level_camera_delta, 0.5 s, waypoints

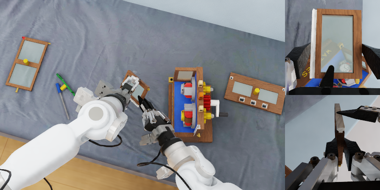R -4 1216 399, -48 20 86, -68 -70 -22, 10. L -26 1221 430, 30 79 54, 41 -62 67, 72. Camera 1417, 0 95 32, 100 0 0

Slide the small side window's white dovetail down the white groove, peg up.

R502500501500500500490 L501500499500500500515
